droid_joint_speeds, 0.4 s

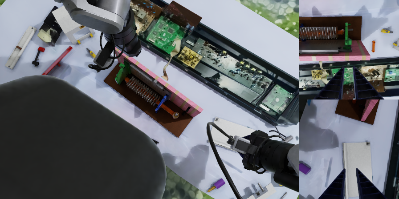R joints -67 -74 107 -83 45 -32 -24, 310 -318 120, -2 41 -91, 97 22 8, 23. L joints -80 56 -88 -100 -99 -64 28, 361 160 201, -3 0 -100, 8 100 0, 20. Camera 145 -71 989, 15 10 -98, 54 -84 0

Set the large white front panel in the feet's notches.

[0.36, 0.46, -0.23, 0.74, 0.30, -0.18, 0.05, 0.79, 0.00, 0.00, 0.00, 0.00, 0.00, 0.00, 0.00, 0.80]
